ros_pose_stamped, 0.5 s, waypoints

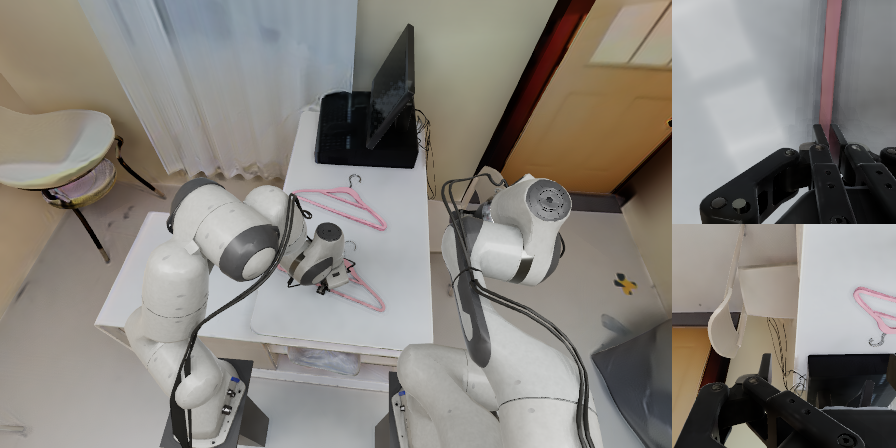R 353 -361 444, 48 -2 -88, 3 100 -1, 88. L 344 2 21, -1 1 -100, 94 -34 -1, 9. Camera -193 -43 1191, 56 3 -83, 7 -100 2
right_pose: {position: {x: 0.3529, y: -0.3608, z: 0.4441}, orientation: {x: 0.011, y: 0.968, z: -0.007, w: 0.250}}
right_gripper: {position: 0.0876}
left_pose: {position: {x: 0.3437, y: 0.0020, z: 0.0208}, orientation: {x: -0.817, y: -0.576, z: 0.002, w: 0.006}}
left_gripper: {position: 0.0088}

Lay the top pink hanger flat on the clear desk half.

left_pose: {position: {x: 0.3454, y: -0.0035, z: 0.0186}, orientation: {x: -0.820, y: -0.572, z: 0.003, w: 0.001}}
left_gripper: {position: 0.0219}
